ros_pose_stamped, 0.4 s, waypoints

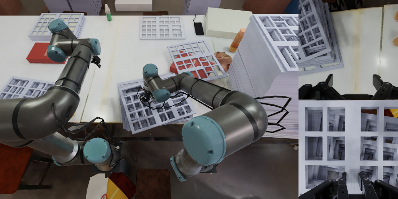R 338 20 89, -1 -1 -100, -34 94 0, 29. L 490 378 244, 5 -23 -97, 2 97 -23, 87. Camera -171 19 984, 51 1 -86, 1 -100 -1
right_pose: {position: {x: 0.3380, y: 0.0202, z: 0.0889}, orientation: {x: 0.172, y: -0.985, z: 0.002, w: 0.005}}
right_gripper: {position: 0.0286}
left_pose: {position: {x: 0.4902, y: 0.3783, z: 0.2435}, orientation: {x: 0.005, y: 0.993, z: -0.114, w: 0.026}}
left_gripper: {position: 0.0869}

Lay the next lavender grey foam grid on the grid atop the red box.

right_pose: {position: {x: 0.4767, y: -0.0131, z: 0.1149}, orientation: {x: -0.038, y: -0.999, z: 0.001, w: 0.002}}
right_gripper: {position: 0.0000}
left_pose: {position: {x: 0.4902, y: 0.3782, z: 0.2434}, orientation: {x: 0.005, y: 0.993, z: -0.114, w: 0.026}}
left_gripper: {position: 0.0872}
